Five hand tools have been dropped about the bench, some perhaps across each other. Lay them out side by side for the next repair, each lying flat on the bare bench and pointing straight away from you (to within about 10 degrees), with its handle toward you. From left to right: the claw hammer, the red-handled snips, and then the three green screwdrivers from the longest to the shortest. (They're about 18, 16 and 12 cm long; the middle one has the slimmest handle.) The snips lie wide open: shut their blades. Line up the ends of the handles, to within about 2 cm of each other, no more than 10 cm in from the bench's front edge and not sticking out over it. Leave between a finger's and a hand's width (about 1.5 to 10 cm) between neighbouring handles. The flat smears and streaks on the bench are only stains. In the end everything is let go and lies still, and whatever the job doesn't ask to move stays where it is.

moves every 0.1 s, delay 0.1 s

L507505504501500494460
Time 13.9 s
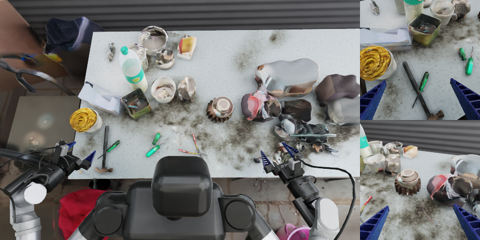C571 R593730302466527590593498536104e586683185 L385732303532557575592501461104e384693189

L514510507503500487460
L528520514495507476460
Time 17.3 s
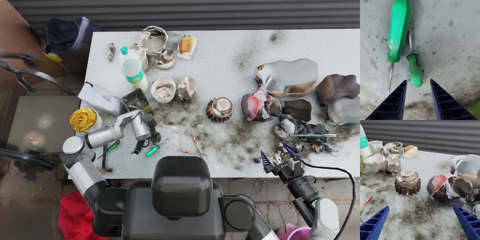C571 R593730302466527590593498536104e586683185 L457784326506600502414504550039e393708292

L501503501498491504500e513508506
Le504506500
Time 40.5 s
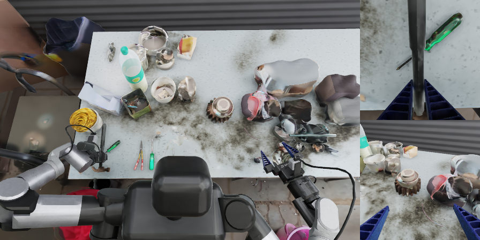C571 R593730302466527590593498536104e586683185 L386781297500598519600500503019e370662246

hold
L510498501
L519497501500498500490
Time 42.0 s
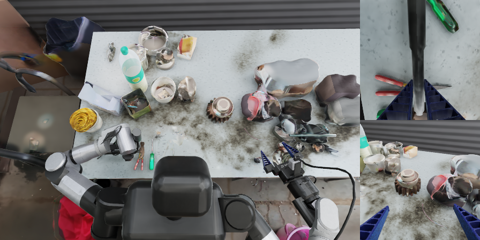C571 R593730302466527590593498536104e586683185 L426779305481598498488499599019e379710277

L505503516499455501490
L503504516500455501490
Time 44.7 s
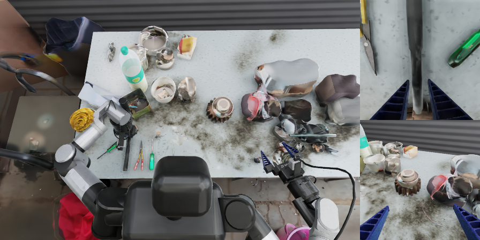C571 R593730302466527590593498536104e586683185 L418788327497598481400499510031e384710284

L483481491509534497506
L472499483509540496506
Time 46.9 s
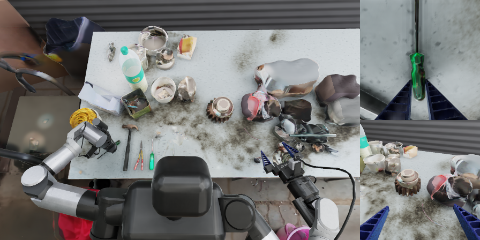C571 R593730302466527590593498536104e586683185 L398792316500600500435500576021e367696261

L499501499500500500481
L500501499500500500481
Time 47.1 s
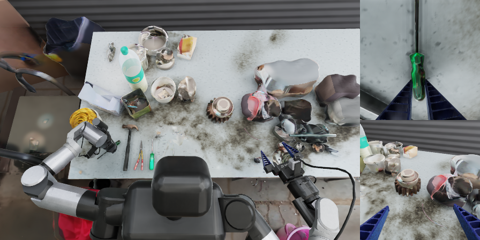C571 R593730302466527590593498536104e586683185 L398792316500600500435500576021e367696261

L500501499500500500481
L499493499
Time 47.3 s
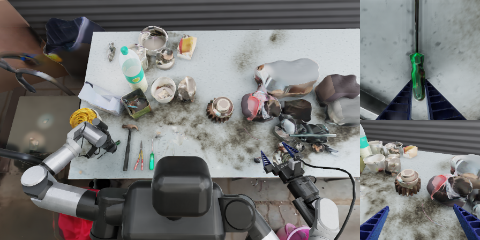C571 R593730302466527590593498536104e586683185 L398792316500600501435500576021e367695260

L500486499
L500479502
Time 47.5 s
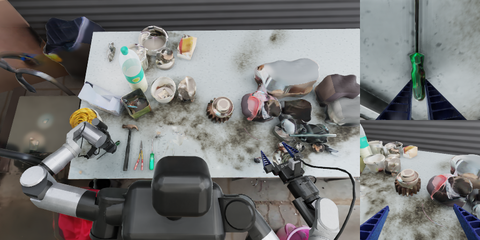C571 R593730302466527590593498536104e586683185 L398790315501600500435500576021e367694260

L500475502
L500481502
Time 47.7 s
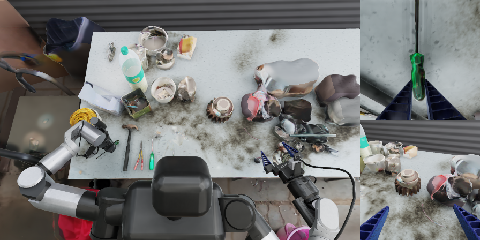C571 R593730302466527590593498536104e586683185 L398786315501600500435500576021e367692260

L500488502
L501494500
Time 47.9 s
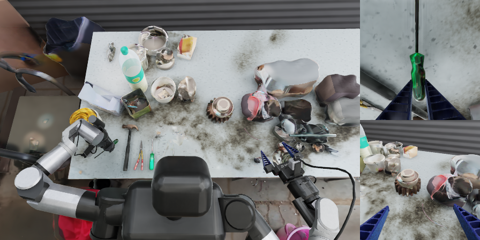C571 R593730302466527590593498536104e586683185 L398782315501600500435500576021e367689259

L500497501
hold
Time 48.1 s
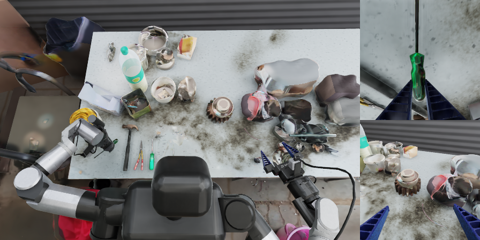C571 R593730302466527590593498536104e586683185 L398782316500600500435500576021e367689259

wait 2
L507499499500506500490
L514498496500513500490
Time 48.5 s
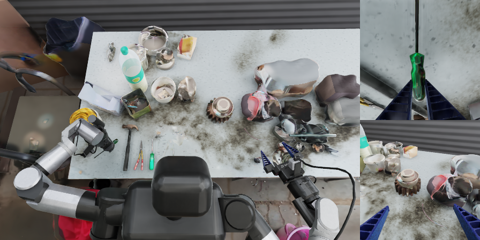C571 R593730302466527590593498536104e586683185 L398782315500600500436500577021e367689259

L530498491500527500490
L542499487500538500490
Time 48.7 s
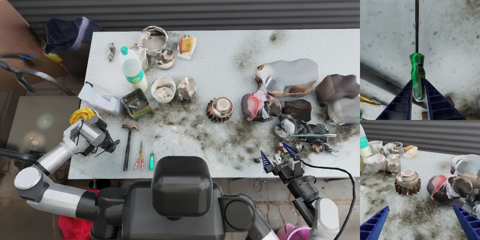C571 R593730302466527590593498536104e586683185 L402781314500600500447500585021e367690260

L551499484500543500490
L552498483500546500490
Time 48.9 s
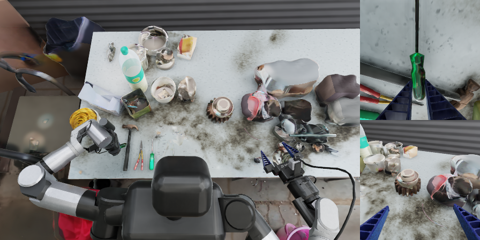C571 R593730302466527590593498536104e586683185 L411781311500600500475500597021e368693263

L554498483500547499490e514532523
L553499484500546500490e519535527
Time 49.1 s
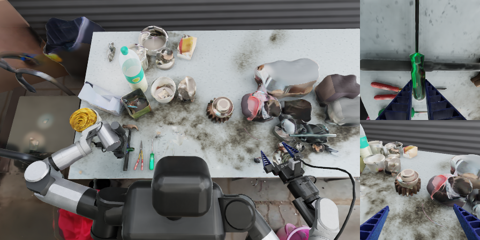C571 R593730302466527590593498536104e586683185 L422781307500600500510500599021e370698268

L553500485500546499490
L552500484500546499490
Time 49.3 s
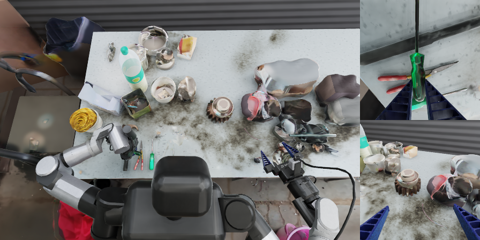C571 R593730302466527590593498536104e586683185 L433781304500600499543501590021e375705274

L552501484501546500490
L552502484501547500490
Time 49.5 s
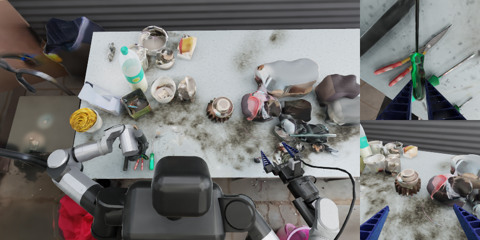C571 R593730302466527590593498536104e586683185 L444781300500600499571500570021e381710281

L551507484500545500490
L550511484500544500490
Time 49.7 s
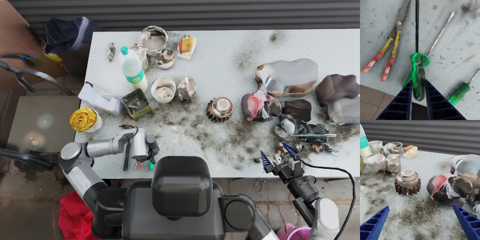C571 R593730302466527590593498536104e586683185 L455782297500600500591500541021e391714288

L534517488500531500490e535502523
L520522494500518501490e521498513
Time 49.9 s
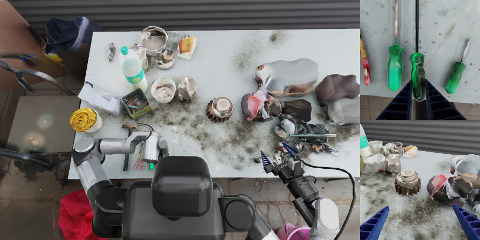C571 R593730302466527590593498536104e586683185 L465785293501600499599499513021e400717293

L507519499500508501490
L503513499
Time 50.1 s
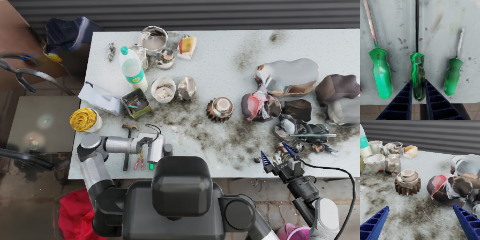C571 R593730302466527590593498536104e586683185 L468789292500600499600500502021e403717296

L500507500500500500514
L500504499500501500514e501494503
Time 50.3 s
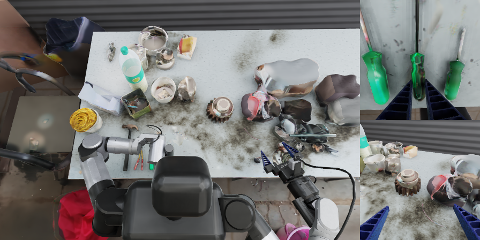C571 R593730302466527590593498536104e586683185 L468791292500600499600500502021e404717296

L501502500500501500511e501493504
hold
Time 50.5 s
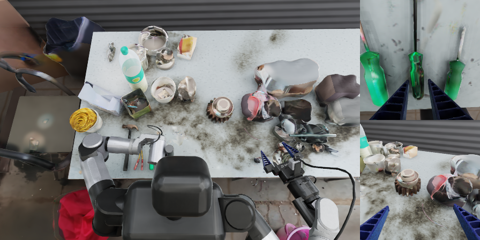C571 R593730302466527590593498536104e586683185 L468792292500600499600500501033e404716296

hold
hold
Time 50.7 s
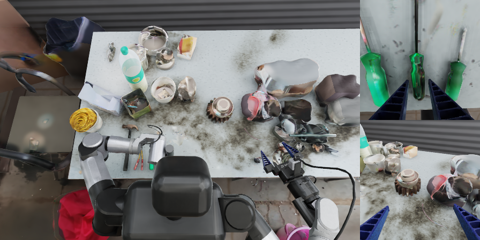C571 R593730302466527590593498536104e586683185 L468792292500600499600500501033e404716296

hold
L500492500
L500483500
L495464503
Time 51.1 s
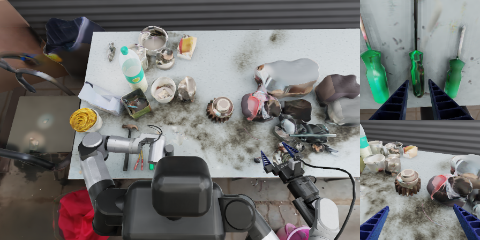C571 R593730302466527590593498536104e586683185 L468790292500600499600500501033e404714297

L490449504
L472455511502500499540
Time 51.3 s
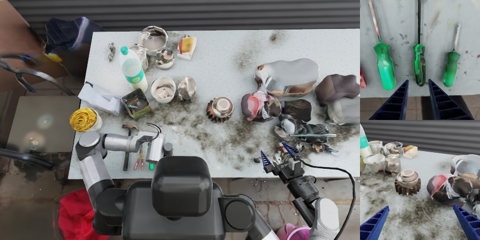C571 R593730302466527590593498536104e586683185 L466781292499600498600501501033e402710297

L454468514502500499540e453460478
L445485514501499500540e450466467
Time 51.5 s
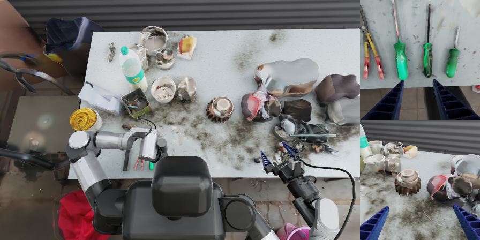C571 R593730302466527590593498536104e586683185 L459773294500600499600500501057e395703295

L445495515501499500537
L459501508500499500525
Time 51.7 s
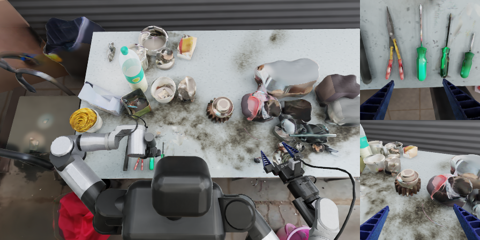C571 R593730302466527590593498536104e586683185 L444770298500600499600500500094e383695287

L474502506500499500510
L489501503
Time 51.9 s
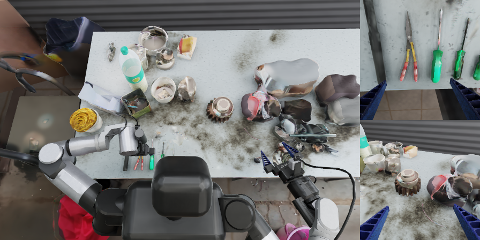C571 R593730302466527590593498536104e586683185 L440770299500600500600500501103e379693283

L497500501
hold
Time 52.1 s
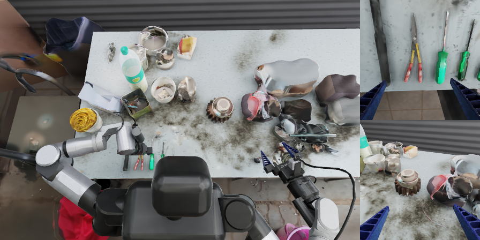C571 R593730302466527590593498536104e586683185 L438771300500600499600500501103e378692281

hold
hold
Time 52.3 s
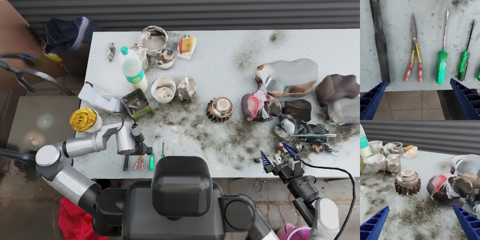C571 R593730302466527590593498536104e586683185 L438771300500600499600500501103e378692281

hold
hold
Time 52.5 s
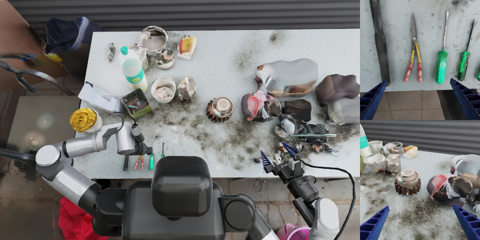C571 R593730302466527590593498536104e586683185 L438771300500600499600500501103e378692281

hold
hold
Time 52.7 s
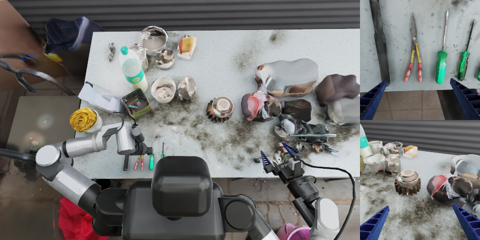C571 R593730302466527590593498536104e586683185 L438770300500600499600500501103e378692281

hold
hold
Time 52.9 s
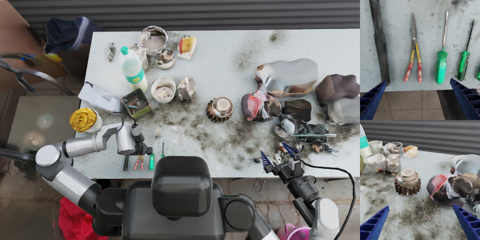C571 R593730302466527590593498536104e586683185 L438770300500600499600500501103e378692281

hold
hold
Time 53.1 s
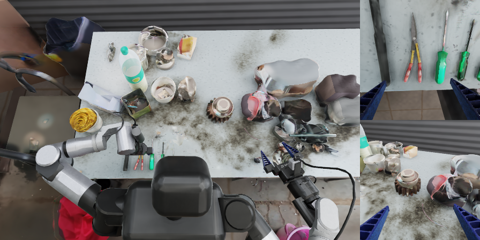C571 R593730302466527590593498536104e586683185 L438770300500600499600500501103e378692281

hold
hold
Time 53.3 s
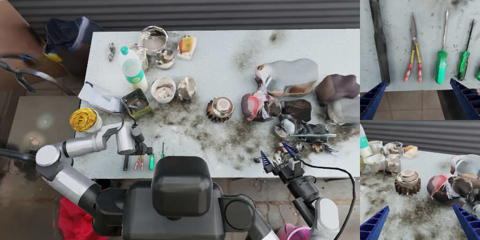C571 R593730302466527590593498536104e586683185 L438770300500600499600500501103e378692281

done
